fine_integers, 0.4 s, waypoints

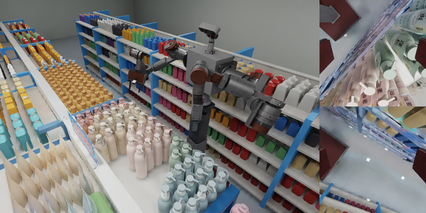R 404 -427 99, 29 3 -96, 60 -79 16, 84. L 451 389 306, 0 1 -100, 64 76 1, 84. Base. Camera 1010 943 932, -44 -70 -56, -85 53 0
40436,-42688,9920,28722,9969,4402,8400,45131,38930,30606,-10745,-29438,-194,8400,0,0,0

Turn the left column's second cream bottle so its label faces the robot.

40453,-42672,9920,28719,9955,4394,8400,45131,38930,30606,-10745,-29438,-194,8400,1090,-910,-276
